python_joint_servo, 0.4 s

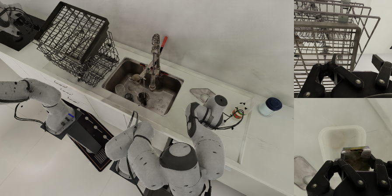R joints -120 50 79 -136 -58 129 -44, 392 -586 322, 7 11 -99, -67 74 4, 61. L joints 3 -37 42 -136 6 130 41, 352 653 638, 49 2 -87, 0 100 2, 89. Camera -160 -481 1370, 45 24 -86, 47 -88 0
right.servo_j([-2.091, 0.872, 1.372, -2.369, -1.005, 2.245, -0.760])
right.gripper.move(0.061)
left.servo_j([0.058, -0.653, 0.741, -2.375, 0.108, 2.262, 0.708])
left.gripper.move(0.089)

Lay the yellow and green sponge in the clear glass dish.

right.servo_j([-2.044, 0.894, 1.311, -2.324, -1.056, 2.321, -0.766])
right.gripper.move(0.021)
